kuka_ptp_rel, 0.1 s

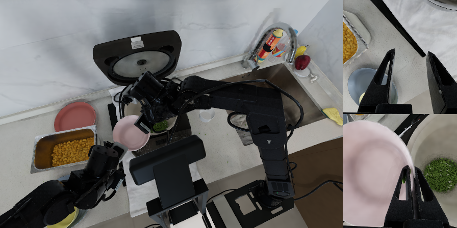R joints 52 112 -116 45 -10 5, 353 27 269, 32 49 -81, 65 -73 -18, 4. L joints -52 81 -58 33 27 8, 251 162 203, 38 -12 -91, -73 -65 -22, 35. Camera 133 8 759, 37 -15 -92, -36 -93 1

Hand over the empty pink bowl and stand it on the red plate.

R: PTP_REL {A1 -0.03, A2 0.17, A3 -0.43, A4 0.22, A5 0.00, A6 -0.01}
R: GRIP(0.0)
L: PTP_REL {A1 -1.19, A2 -1.62, A3 -3.97, A4 3.64, A5 -2.97, A6 4.76}
L: GRIP(39.1)
